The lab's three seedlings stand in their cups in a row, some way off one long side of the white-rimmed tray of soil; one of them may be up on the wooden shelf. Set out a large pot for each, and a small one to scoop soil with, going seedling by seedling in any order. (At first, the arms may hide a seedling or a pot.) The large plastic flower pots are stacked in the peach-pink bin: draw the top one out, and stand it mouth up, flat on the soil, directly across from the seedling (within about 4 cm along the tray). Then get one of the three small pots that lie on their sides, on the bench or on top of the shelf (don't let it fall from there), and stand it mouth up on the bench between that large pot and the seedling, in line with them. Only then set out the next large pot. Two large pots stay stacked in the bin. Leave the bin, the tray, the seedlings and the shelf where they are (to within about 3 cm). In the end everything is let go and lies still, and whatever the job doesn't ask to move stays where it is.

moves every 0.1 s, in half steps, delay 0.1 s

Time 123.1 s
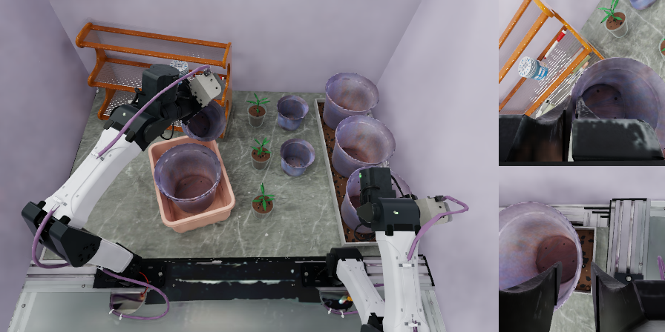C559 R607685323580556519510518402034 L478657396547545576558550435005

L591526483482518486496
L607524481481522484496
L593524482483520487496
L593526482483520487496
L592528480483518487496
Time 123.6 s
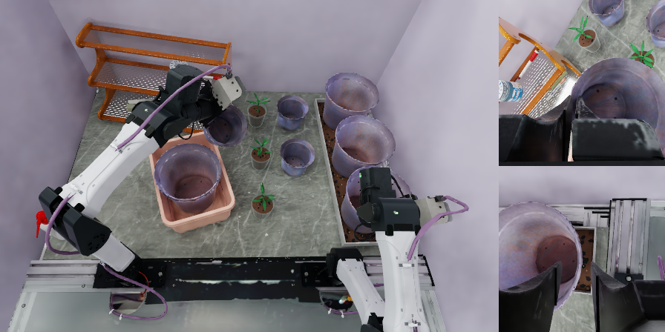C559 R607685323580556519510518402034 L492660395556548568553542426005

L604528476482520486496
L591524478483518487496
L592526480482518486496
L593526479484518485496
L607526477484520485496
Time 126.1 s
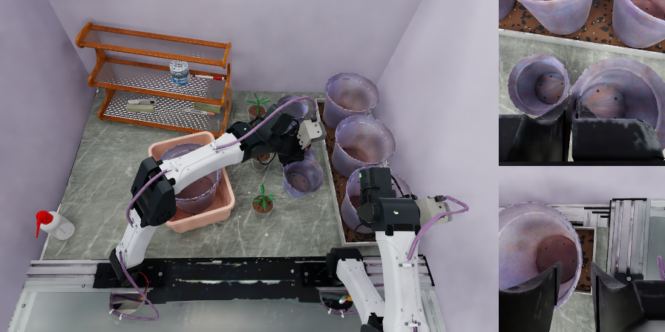C559 R607685323580556519510518402034 L553692373582555518520503402005

L548570443480518500496
L539580444480516503496
L531578450481514501496
L526572454483512500496
L524570455484512502496
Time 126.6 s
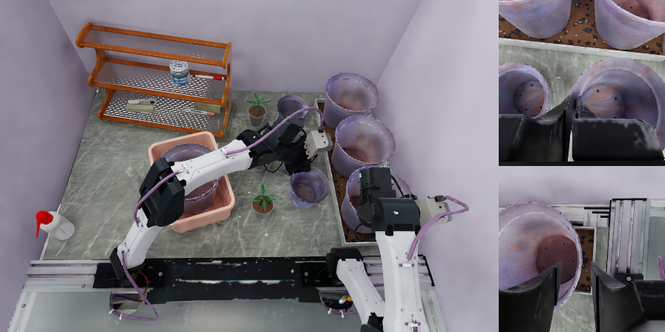C559 R607685323580556519510518402034 L558700368583555510514498401005

L521566457484512502496
L517562463485510503496
L513562463487508502496
L511560467487506502496
L509562469487506502496
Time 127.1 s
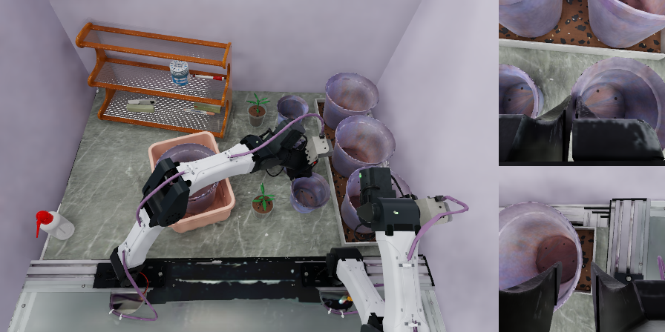C559 R607685323580556519510518402034 L559705367583556507512496401005

L510556470488506501496
L510554470488506501496
L510550470490508503496
L509546469490508503496
L509542469490508503496
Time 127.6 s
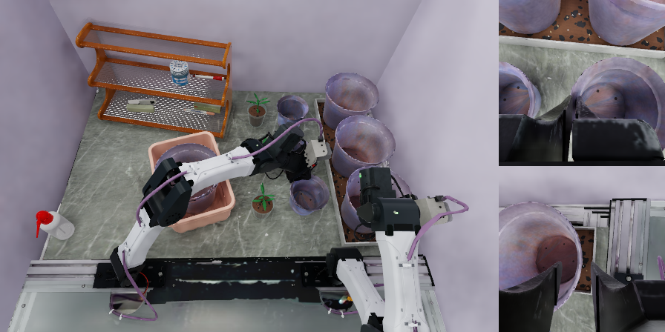C559 R607685323580556519510518402034 L559707367583556507512496401005

L509540469490508503496
L508542470490506503496
L508542470488506504496
L508542470488506504496
L506542468488506504496
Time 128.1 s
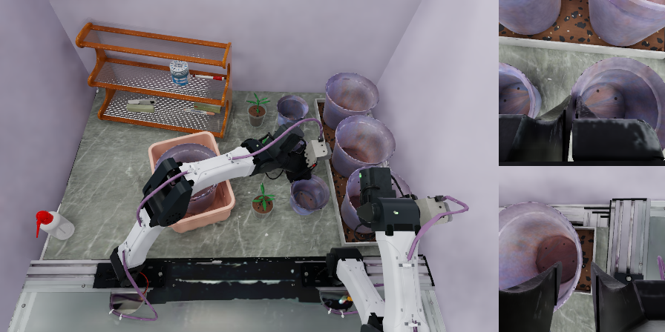C559 R607685323580556519510518402034 L560707367583555508512496401005

L506542468488508504496
L506542468488508504496
L506542468488506504496
L508542470488506504496
L508542470488506504496
L506542468488506504496
L508542470488506504496
L508542470488506504496
L508542470488506504496
L508542470488506504496
L508542470488506504496
L504538472491506504496
L502528479492504503496
L500510490
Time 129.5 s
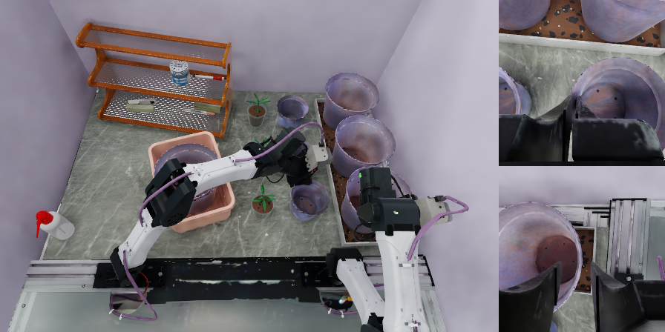C559 R607685323580556519510518402034 L560713363582557503509492401005

L502496499
L501494502
L500494500
L498496501
L498496501
L498502501
L497510500503500500496
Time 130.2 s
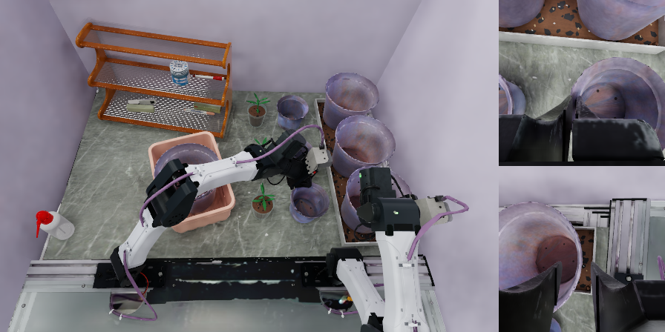C559 R607685323580556519510518402034 L561713363582557503509491401005

L497518500
L497522500
L500518500
L502514503
L502508503
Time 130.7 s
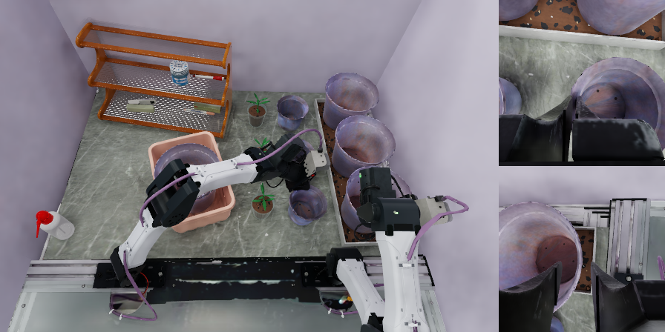C559 R607685323580556519510518402034 L560717362582557502509491401005

L501504504
L501502504504500499536
L500500503504500499536
L500500503506500501530
hold
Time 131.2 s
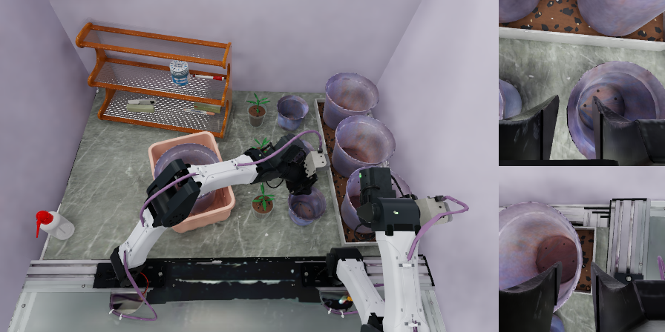C559 R607685323580556519510518402034 L561717362583556503509491401040

hold
L497502502
L496502505
L491482504
L484462505
L476432505
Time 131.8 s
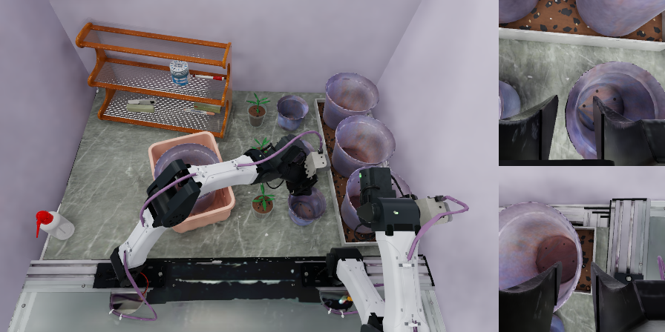C559 R607685323580556519510518402034 L561717362582557502509491401040

L466400505
L472368506506500498520
L483338507509500491520
L490350510512500489514
L486386508510500490500
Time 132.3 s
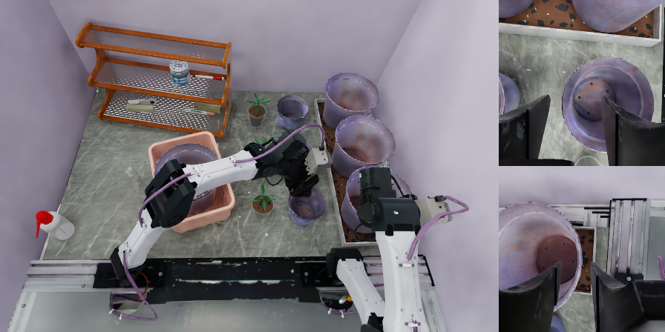C559 R607685323580556519510518402034 L559707361581559501509490401059

L481428504506500495500
L481448504
L485450506505500496500
L487446509506500495500
L490444510508500494500
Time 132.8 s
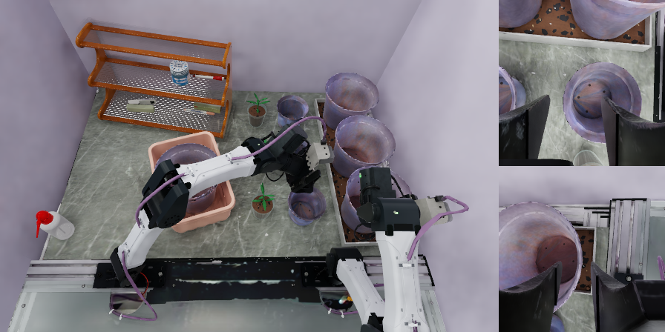C559 R607685323580556519510518402034 L558705360580560501509490401059

L490444510508500494500
L491442511508500494500
L491442511509500491500
L491442511509500491500
L494442512509500491500
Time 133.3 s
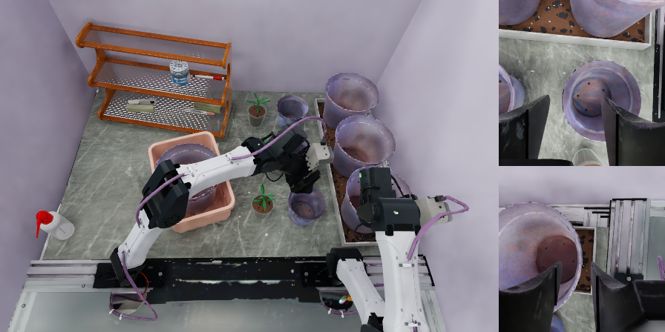C559 R607685323580556519510518402034 L558706360580560501509489401059

L493442510509500491500
L493442510509500491500
L492442513509500491500
L493442510509500491500
L494442512509500491500
L494442512509500491500
L492442513509500491500
L493442510509500491500
L493442510509500491500
L493442510509500491500
L492442513509500491500
L494442512509500491500
L493442510509500491500
L493442510509500491500
L493442510509500491500
L493442510509500491500
L493444510509500491500
L494446512507500492500
L497460510505500494500
L498480507
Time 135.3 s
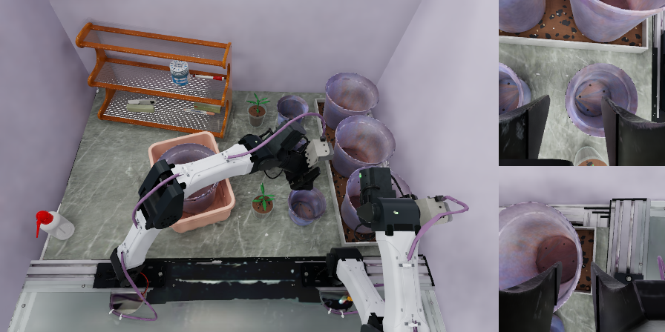C559 R607685323580556519510518402034 L558699361582557503508493401059

L495498504
L496500501
L497500502
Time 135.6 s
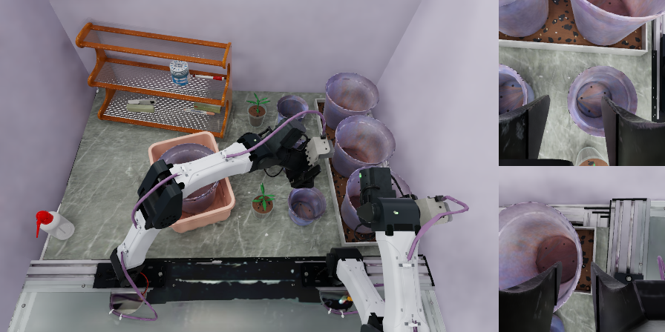C559 R607685323580556519510518402034 L557698361582557503508493401059

done
